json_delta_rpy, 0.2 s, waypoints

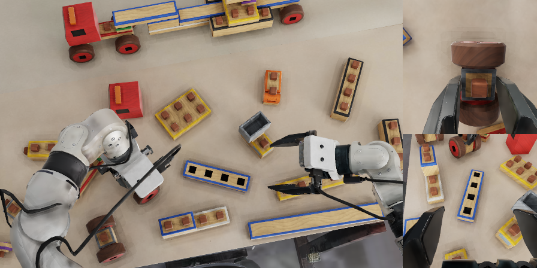R 270 -133 107, 13 85 -50, 99 -12 6, 69. L 285 115 46, -26 -15 -95, -55 84 2, 31. Camera 70 17 929, 31 -3 -95, -10 -100 0

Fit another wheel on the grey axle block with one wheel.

{"right": {"position": {"x": 0.1, "y": 0.0, "z": 0.2}, "rotation": {"roll": 0.0, "pitch": -0.1, "yaw": -0.1}, "grip": 0.87}, "left": {"position": {"x": -0.1, "y": -0.1, "z": 0.0}, "rotation": {"roll": 0.0, "pitch": 0.0, "yaw": 0.4}, "grip": 0.59}}
